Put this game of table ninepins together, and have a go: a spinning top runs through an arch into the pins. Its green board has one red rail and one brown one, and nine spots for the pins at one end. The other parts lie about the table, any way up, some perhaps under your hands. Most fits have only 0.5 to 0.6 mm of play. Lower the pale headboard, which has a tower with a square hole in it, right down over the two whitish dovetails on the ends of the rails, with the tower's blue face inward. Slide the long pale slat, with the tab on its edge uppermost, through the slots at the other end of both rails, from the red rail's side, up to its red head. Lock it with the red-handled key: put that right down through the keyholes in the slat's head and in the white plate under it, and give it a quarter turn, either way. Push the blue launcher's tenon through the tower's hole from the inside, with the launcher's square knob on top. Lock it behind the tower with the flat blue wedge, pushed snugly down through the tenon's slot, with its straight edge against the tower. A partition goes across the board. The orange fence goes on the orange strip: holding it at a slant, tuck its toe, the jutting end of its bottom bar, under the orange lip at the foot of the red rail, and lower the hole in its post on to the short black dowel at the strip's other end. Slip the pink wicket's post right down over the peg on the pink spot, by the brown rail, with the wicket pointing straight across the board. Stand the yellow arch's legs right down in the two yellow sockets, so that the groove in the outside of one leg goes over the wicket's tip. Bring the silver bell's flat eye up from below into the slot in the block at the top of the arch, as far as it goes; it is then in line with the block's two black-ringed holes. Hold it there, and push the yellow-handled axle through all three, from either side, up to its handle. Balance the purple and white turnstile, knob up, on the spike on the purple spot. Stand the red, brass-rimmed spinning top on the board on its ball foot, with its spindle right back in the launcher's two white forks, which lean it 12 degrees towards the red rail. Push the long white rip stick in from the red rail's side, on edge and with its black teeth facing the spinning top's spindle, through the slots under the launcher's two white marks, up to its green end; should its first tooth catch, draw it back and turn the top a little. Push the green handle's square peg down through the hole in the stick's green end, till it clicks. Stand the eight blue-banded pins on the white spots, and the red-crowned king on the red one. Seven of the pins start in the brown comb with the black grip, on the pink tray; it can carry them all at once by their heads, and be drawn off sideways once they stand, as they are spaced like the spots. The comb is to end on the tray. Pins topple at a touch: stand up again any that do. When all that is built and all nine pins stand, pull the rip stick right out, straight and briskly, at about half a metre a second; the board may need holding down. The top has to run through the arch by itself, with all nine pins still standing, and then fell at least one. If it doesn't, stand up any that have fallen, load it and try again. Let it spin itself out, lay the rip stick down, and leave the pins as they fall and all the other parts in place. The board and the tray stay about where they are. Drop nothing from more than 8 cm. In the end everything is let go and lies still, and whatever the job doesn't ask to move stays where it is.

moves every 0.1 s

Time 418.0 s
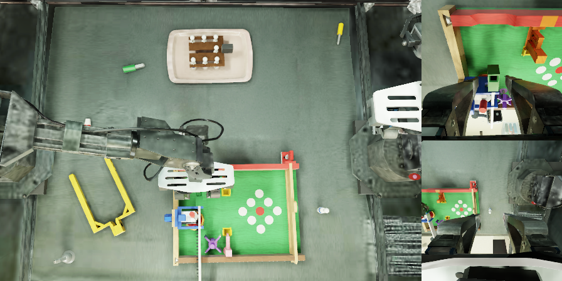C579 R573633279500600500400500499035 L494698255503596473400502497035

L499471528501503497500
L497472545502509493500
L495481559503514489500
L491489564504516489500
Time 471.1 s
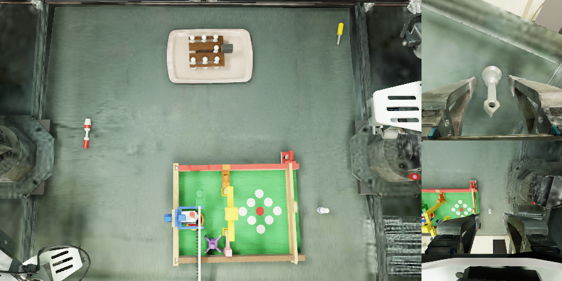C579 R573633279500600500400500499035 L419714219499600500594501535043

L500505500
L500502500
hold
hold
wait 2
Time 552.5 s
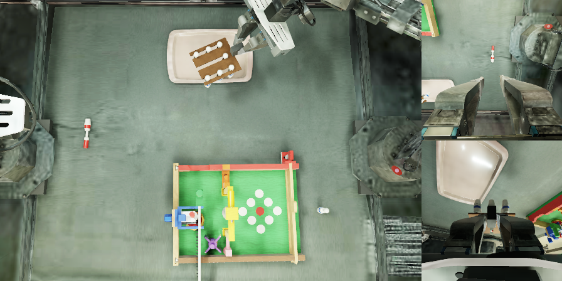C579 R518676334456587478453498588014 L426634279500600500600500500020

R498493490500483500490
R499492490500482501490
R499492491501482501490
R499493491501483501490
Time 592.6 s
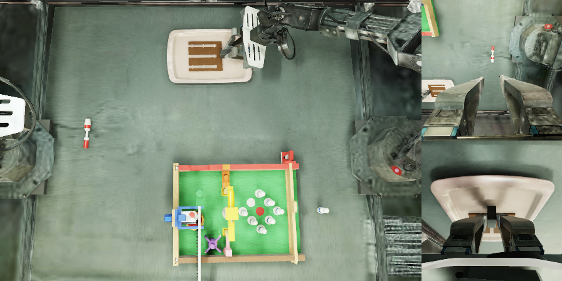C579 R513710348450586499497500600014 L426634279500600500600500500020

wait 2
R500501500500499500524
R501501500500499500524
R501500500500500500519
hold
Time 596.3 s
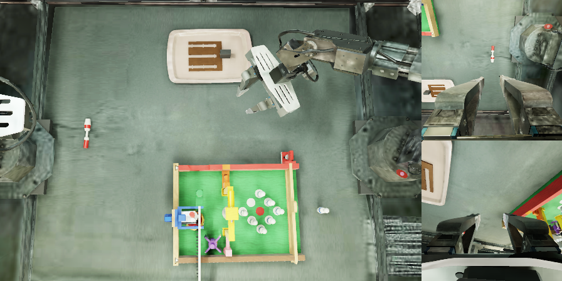C579 R522685304455587477451497587036 L426634279500600500600500500020

R514499458500485498500
R517500459500484498500
R518501460501484499500
R519502460500484498500
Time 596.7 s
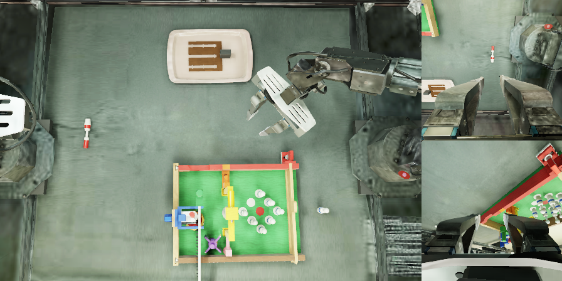C579 R528683291460587471436496577036 L426634279500600500600500500020

R521503461500484498500
R523504462500484498500
R524505463500484498500
R525506463500484498500
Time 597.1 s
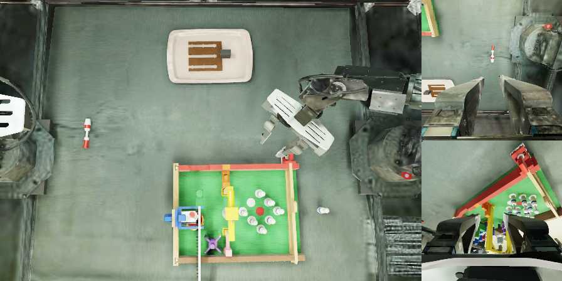C579 R536682278465587465424496564036 L426634279500600500600500500020

R527507464500484497500
R528507465500484497500
R529509467500483497500
R531509468499482498500
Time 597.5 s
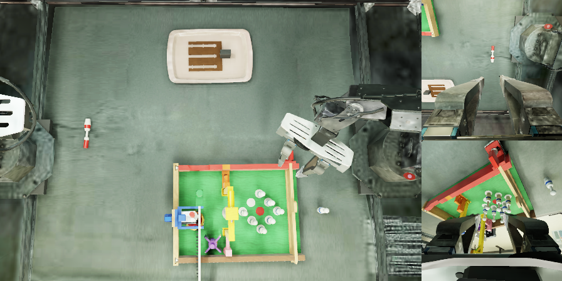C579 R546682267473587459413495549036 L426634279500600500600500500020

R531510469499483498500
R533511470499483497500
R534512471500483497500
R535513473500483497500
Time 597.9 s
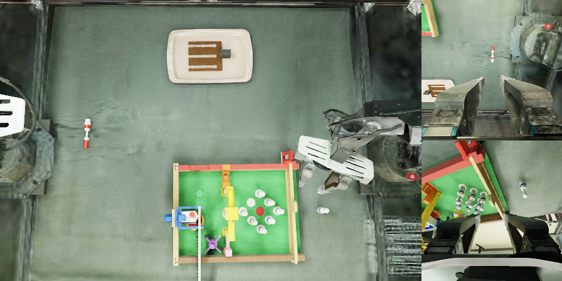C579 R557684257481587455405495531036 L426634279500600500600500500020

R534515475499483497500
R531516479499484497500
R527516483499487497500
R522514486500490497500
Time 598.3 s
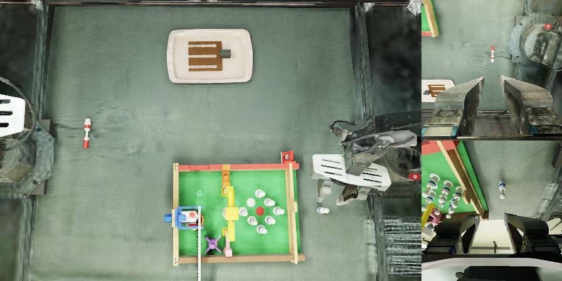C579 R568687251488587452401495515036 L426634279500600500600500500020

R515516490500493497500
R508518493500496497500
R504518495500498496500
R504516496500498496500
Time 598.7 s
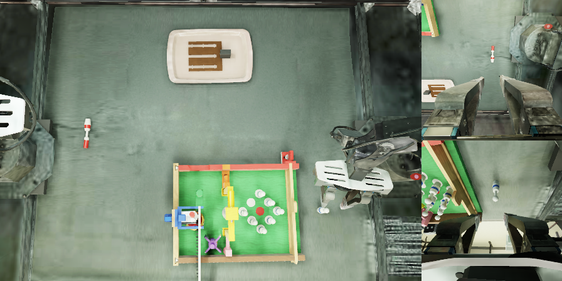C579 R570691249490587451401495511036 L426634279500600500600500500020

R504515497500498496500
R504515497500498496500
R503515497500498496500
R503514496500498496500
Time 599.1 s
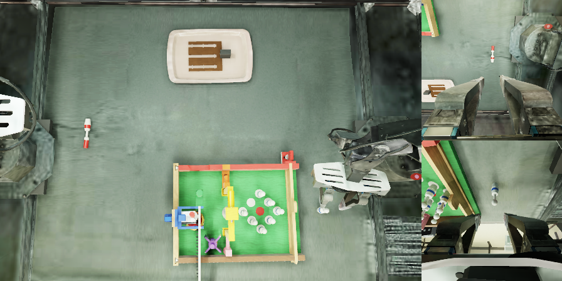C579 R570694248491587451401495511036 L426634279500600500600500500020

R504512497500498496500
R504509498500498496500
R503507499500499496500
R503507499500499496500
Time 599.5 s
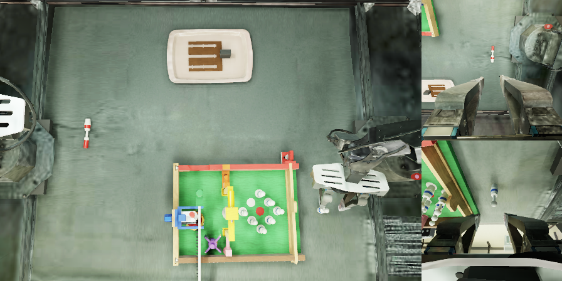C579 R570695248491587451401496510036 L426634279500600500600500500020

R503507499500499496500
R503507499500499496500
R502505499
R501502499
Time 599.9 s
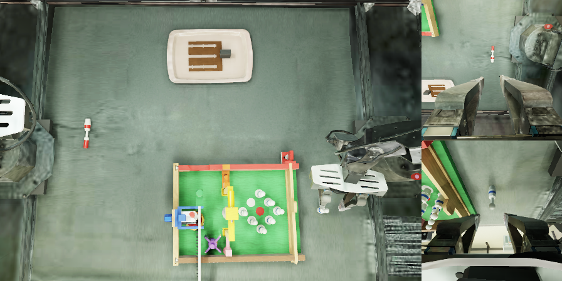C579 R571696248494587451400499510036 L426634279500600500600500500020

hold
hold
hold
R499504499500503501500
R499509497500505501500
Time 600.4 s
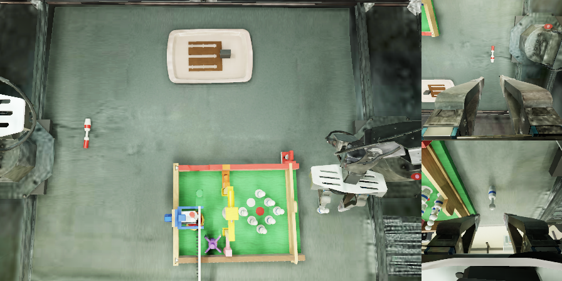C579 R571697247493587451401498511036 L426634279500600500600500500020

R500508498500504500500
R501505499500503499500
R501503501
R502502500
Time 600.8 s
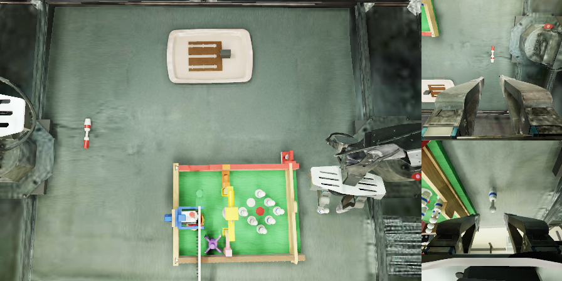C579 R570699247492587451401498513036 L426634279500600500600500500020

R502501500
hold
hold
hold
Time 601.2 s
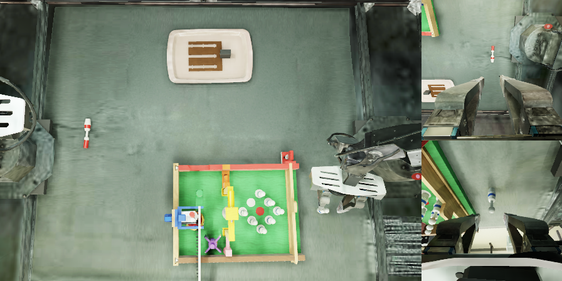C579 R571699247492587451401499514036 L426634279500600500600500500020

hold
R500504500
R500506499
R500508498
R500508497
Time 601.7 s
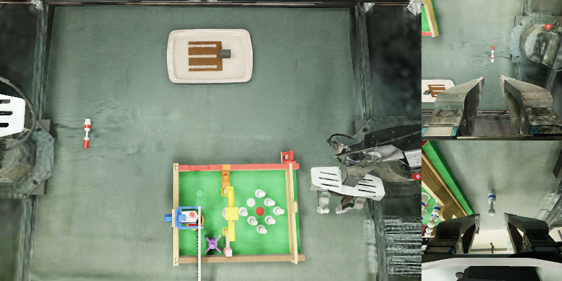C579 R571701246492587451401499515036 L426634279500600500600500500020

R500509498
R500509498
R500506499
R501504499
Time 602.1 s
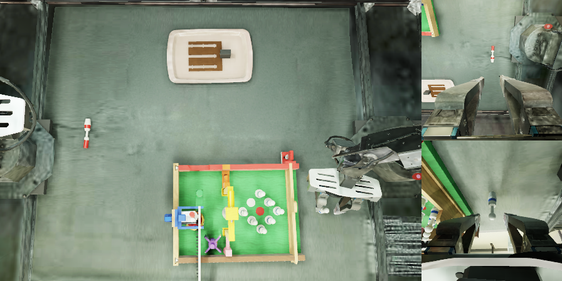C579 R571703246492587451401499515036 L426634279500600500600500500020

hold
hold
hold
hold
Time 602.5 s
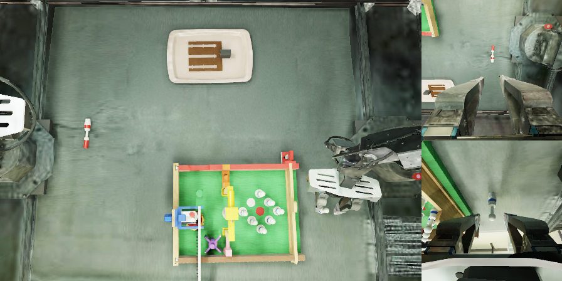C579 R571703246492587451401499514036 L426634279500600500600500500020

R501500500500500500463
R501500500500500500463
R500500500500500500477
R499499500500500500490
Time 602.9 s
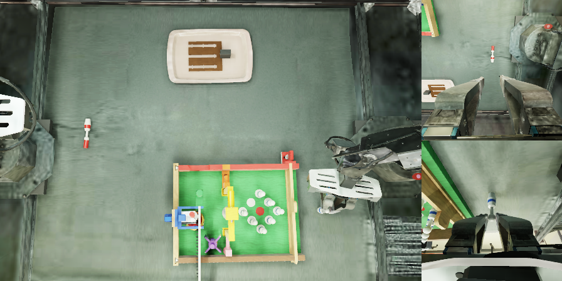C579 R571703246492587451401499514011 L426634279500600500600500500020

R499499500500500500490
R500500500500500500490
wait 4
R496483499500500502490
R491465498499500504490
R482449500499502505490
R476443503500504504490
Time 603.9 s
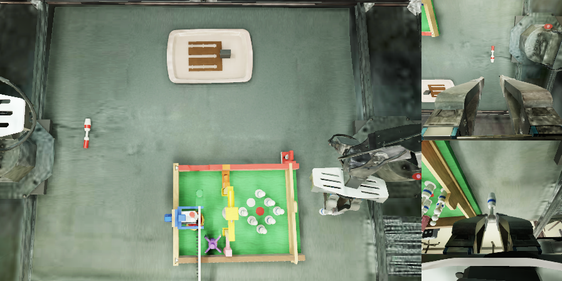C579 R568692245490587451401497516011 L426634279500600500600500500020

R467447507501508501490
R460452509502510500490
R451458510501512500490
R445462510501513501490
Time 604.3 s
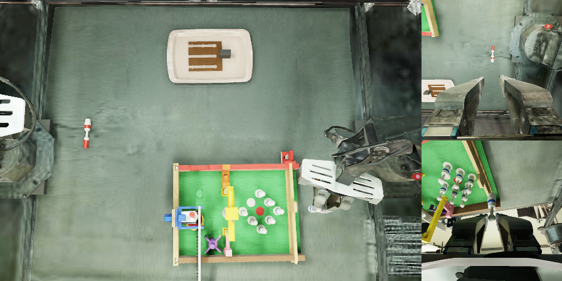C579 R556678247486588454404499527011 L426634279500600500600500500020

R447472510500512502490
R451480509500511503490
R453484508499510503490
R454494507499510503490
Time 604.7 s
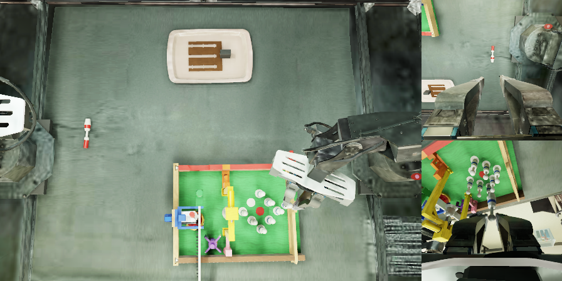C579 R540673249480588456408499539011 L426634279500600500600500500020

R455502507499509503490
R459507506498508503490
R472516505498506502490
R484524504499504502490
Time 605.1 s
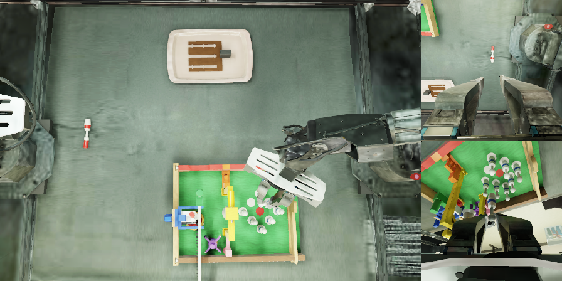C579 R529680250477587456411500546011 L426634279500600500600500500020

R492528502500502501490
R497522502
R498518502
R498516501
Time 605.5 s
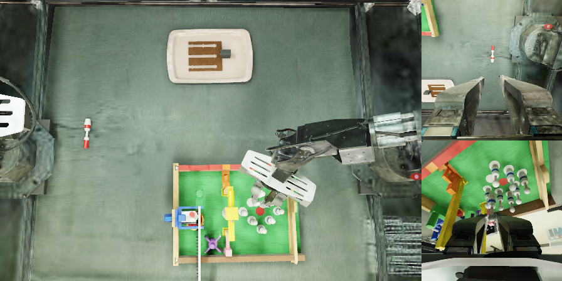C579 R528689250477587457412500547011 L426634279500600500600500500020

R498515501
R498512501
R499506502
R499504502
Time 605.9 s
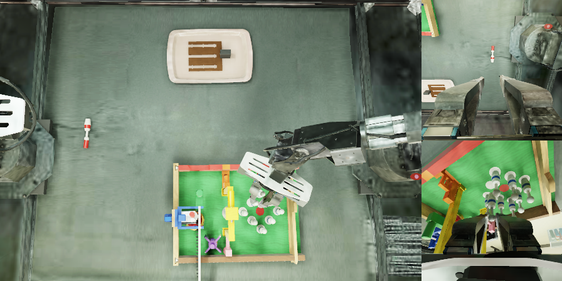C579 R528693250477587457412500547011 L426634279500600500600500500020

R498504502
R498505502
R498505502
R499506502
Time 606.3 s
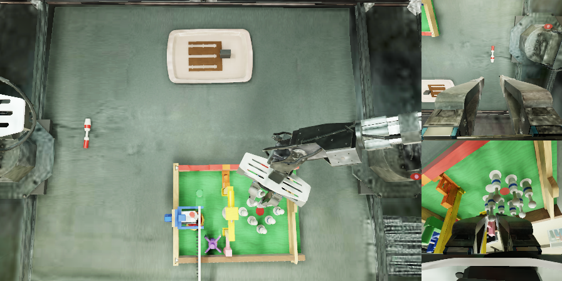C579 R528696250477587457412500547011 L426634279500600500600500500020

R499504502
hold
R499498501
R499498501
R499498502
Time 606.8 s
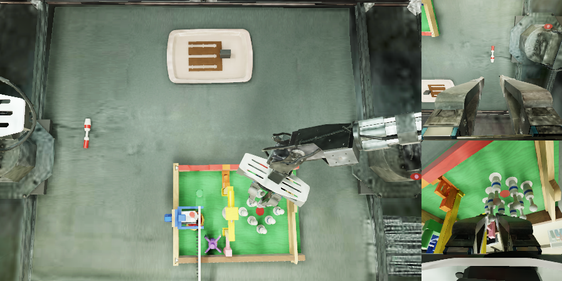C579 R528698250477587457412500547011 L426634279500600500600500500020

R499497501
R499497501
R499497501
R499498501
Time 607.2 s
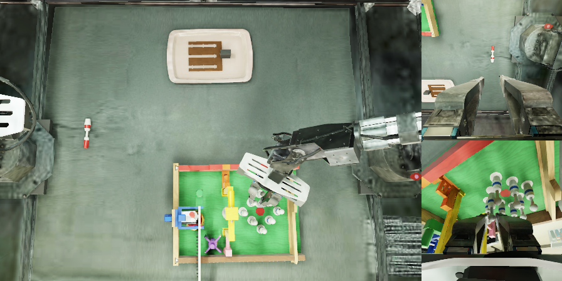C579 R528697251476587457412500547011 L426634279500600500600500500020

hold
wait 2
R500502501500500501490
R500504501500499502490
R501506501499499503490
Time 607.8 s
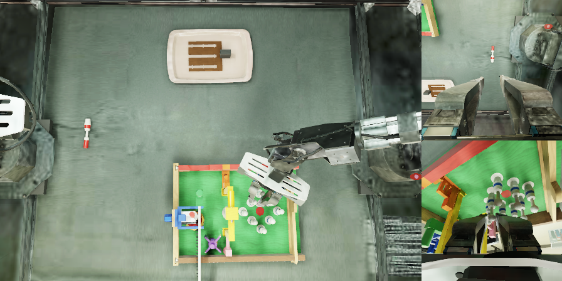C579 R528698251475586456411498546011 L426634279500600500600500500020

R500507500
R500506500500500501490
R500504500
R501505500
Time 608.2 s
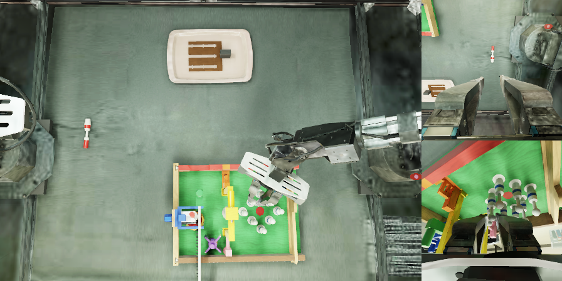C579 R527698251473586456412496547011 L426634279500600500600500500020

R502505499
R502505499
R501504499
R501503499
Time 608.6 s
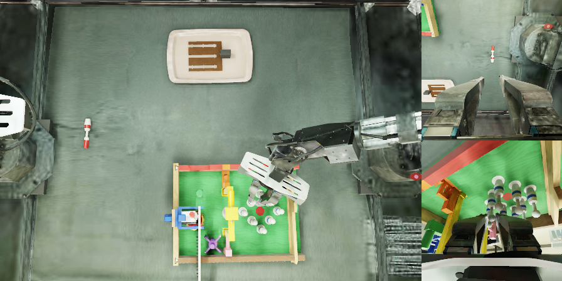C579 R528699251473586456412496547011 L426634279500600500600500500020

R501503500
R501503500
R500503500
R500502499
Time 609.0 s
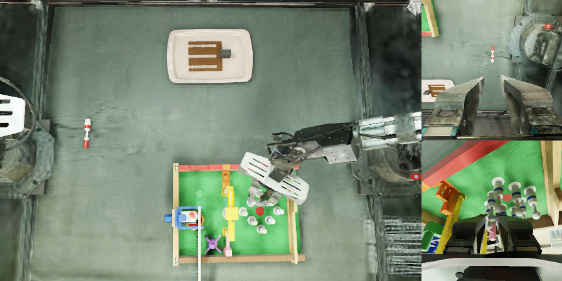C579 R528700251473586456412496546011 L426634279500600500600500500020

R500501500
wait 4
R501501500500500500514
R501501500500500500512
R500501500500500500509
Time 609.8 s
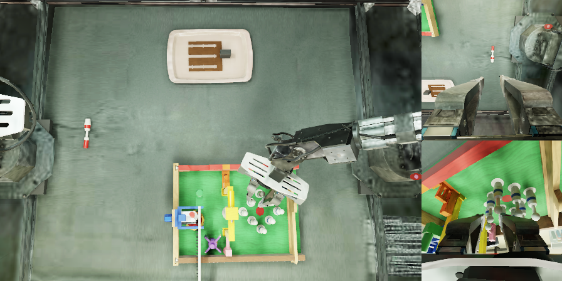C579 R528700251473586456412496546021 L426634279500600500600500500020

hold
hold
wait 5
R498484502500500502500 L507510500501500501515
R496470505500500504500 L513520500501500502515
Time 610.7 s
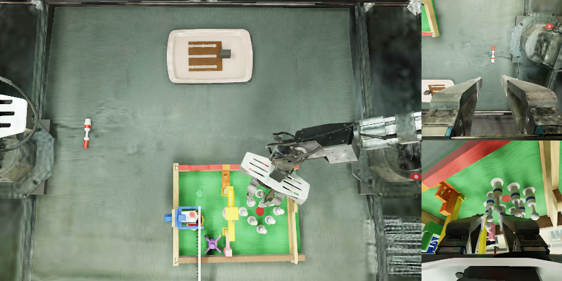C579 R528698251473586456411496546021 L427636279499600500600501500030

R494465506500500505500 L514522499501499503509
R498461506501497504500 L514528499502499502500
R504458505502493503500 L515533500503499501500
R506458505503492502500 L516535500503499501500
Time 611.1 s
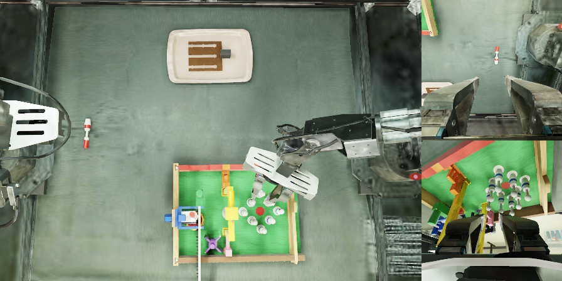C579 R530687253473586456409493541021 L433645279498600502600502501034

R509459506504491501500 L514537500503499501500
R513459508506489501500 L512539500503499501500
R514459509507488501500 L511539500503499500500
R516461511508489501500 L509540500503500500500
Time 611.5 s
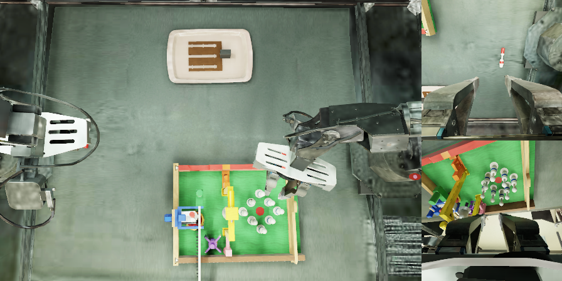C579 R535674255480588458404491527021 L437658279497600506600503503034

R518462512509489500500 L507541500503500500500
R518463513510490500500 L505540499503500500500
R519464516510491500500 L502541499503500500500
R521465517510492499500 L501541500503501500500
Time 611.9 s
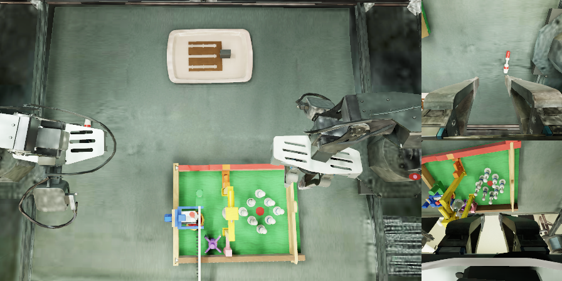C579 R543663259486593466401490513021 L440672279497600509600503503034

R520466517510493499500 L500540500503501500500
R521467518511494500500 L497540500503501500500
R523468519511495499500 L494541500503502500500
R523469518510496499500 L493540500502502500500
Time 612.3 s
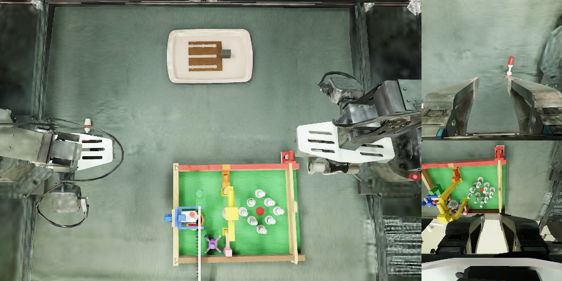C579 R551652265490597476401491504021 L439686279497599512600503502034

R523469518510496499500 L491538500502502500500
R525470518510497499500 L488536501502502500500
R524471518510497499500 L487534500502503500500
R524473517509499498500 L489528500501503499500
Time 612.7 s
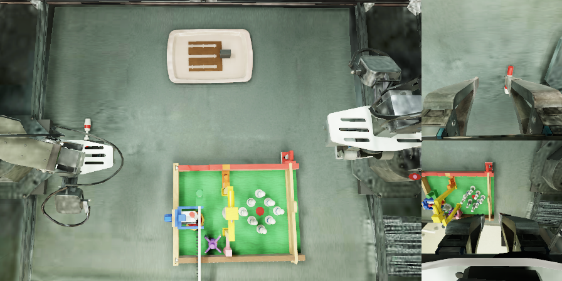C579 R561643271493599487400493499021 L436699279497599514600503500034

R521476516508500498500 L490522500
R518479514507500499500 L491517501500501498500
R515483512506500499500 L492513501
R509487509504500499500 L494509500
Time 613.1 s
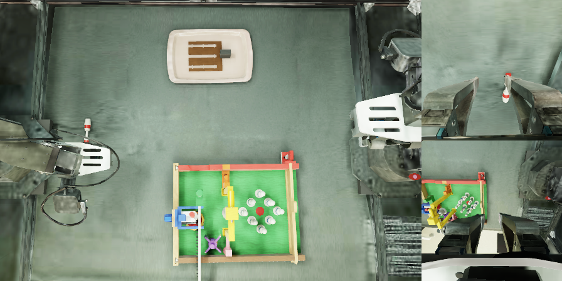C579 R568637275495600494400495497021 L433704279499599514600501499034

R508491507504501498500 L496505500
R507493507503501498500 L497503501
R506493507503501498500 L497502501
R505494507503501498500 L498501501
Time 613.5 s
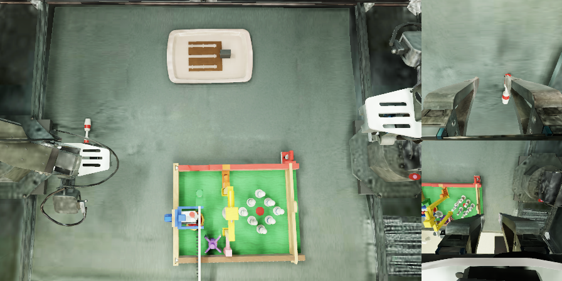C579 R571635277497600497400497497021 L433705279499599514600501498034

R505494506503501498500 L498501501
R505494506503501499500 L498501501
R505494506503501499500
R503495505
